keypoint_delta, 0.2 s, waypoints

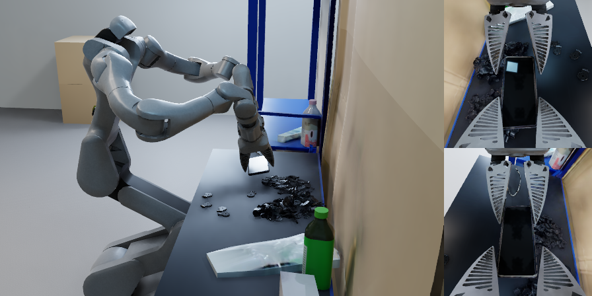R 133 694 1717, 19 85 49, 98 -21 -2, 91. L 133 694 1799, 17 84 -52, -98 21 2, 72. Camera 813, 0 34 94, 100 0 0

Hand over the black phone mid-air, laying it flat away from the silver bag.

R499501501494500500503499501 L500500500515497500485503500
